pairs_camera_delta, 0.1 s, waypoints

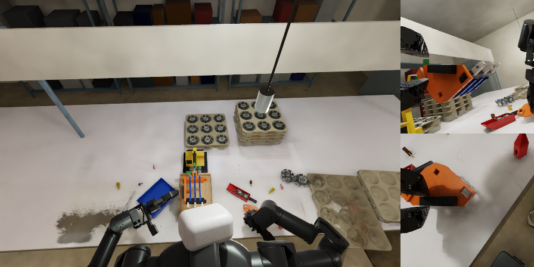R 294 488 1167, 13 27 95, -77 64 -8, 16. L -128 316 1053, 86 -47 19, -1 36 93, 36. Camera 1258, 0 -64 -77

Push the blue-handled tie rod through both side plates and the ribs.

R: position x=+0 y=-9 z=-7 rotation rx=+0.0 ry=-0.2 rz=+0.5 grip=-16 | L: position x=+0 y=+0 z=+0 rotation rx=+0.0 ry=-0.2 rz=-0.5 grip=+1
